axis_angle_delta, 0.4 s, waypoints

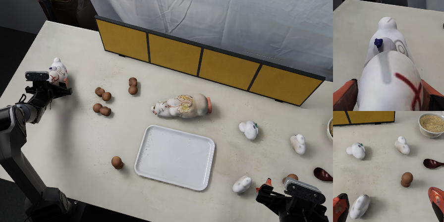R 203 -320 228, 74 -10 -66, -12 -99 3, 99. L 432 507 55, 84 17 -52, 21 -98 2, 65. Camera -8 -48 985, 42 11 -90, 26 -97 0

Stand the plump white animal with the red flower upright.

right rotation: -0.92 0.02 0.40 0.1; gripper: 10.0
left position: -0.1 0.1 -1.8; rotation: 0.83 0.02 0.56 0.5; gripper: 5.9
